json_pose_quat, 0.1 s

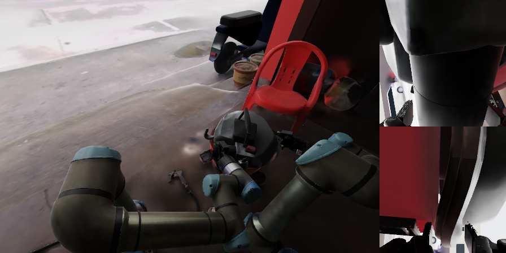R 593 -387 273, 51 86 2, -2 -1 100, 44. L 447 -47 301, 87 28 -40, -42 2 -91, 88. Camera -56 71 989, 69 2 -72, 4 -100 1
{"right": {"position": [0.593, -0.387, 0.273], "rotation": [0.193, 0.179, 0.678, 0.687], "gripper": 0.044}, "left": {"position": [0.447, -0.047, 0.301], "rotation": [0.466, -0.639, 0.539, -0.289], "gripper": 0.088}}

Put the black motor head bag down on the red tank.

{"right": {"position": [0.591, -0.401, 0.273], "rotation": [0.192, 0.179, 0.677, 0.687]}, "left": {"position": [0.438, -0.049, 0.303], "rotation": [0.466, -0.639, 0.540, -0.288], "gripper": 0.087}}
